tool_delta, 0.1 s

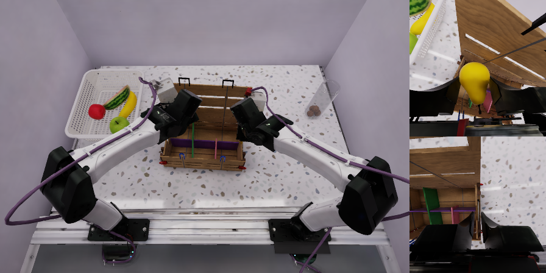R 140 713 424, 2 74 67, 100 4 -8, 17. L -90 679 467, -14 61 78, 91 -22 34, 71. Camera 850, 0 87 50, 100 0 0

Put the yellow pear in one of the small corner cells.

R500500500500500500501 L490496508503500502460
